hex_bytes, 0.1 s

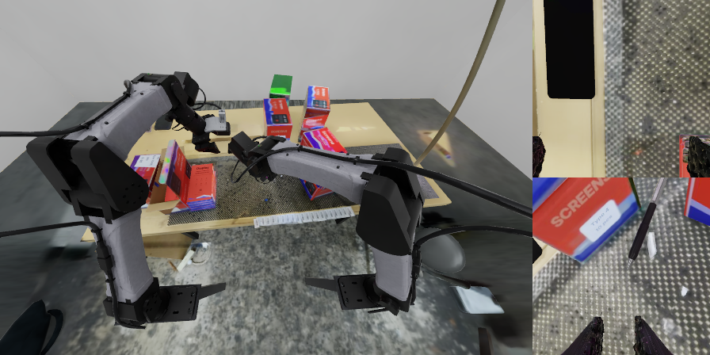R 24 460 361, 22 74 63, 75 28 -60, 21. L -184 412 428, 33 91 23, 8 22 -97, 83. Camera 546, 1 84 54, 100 -2 0

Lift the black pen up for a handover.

8027E286A7B684A8C6C8A7E78187C57FD7E380F1D8
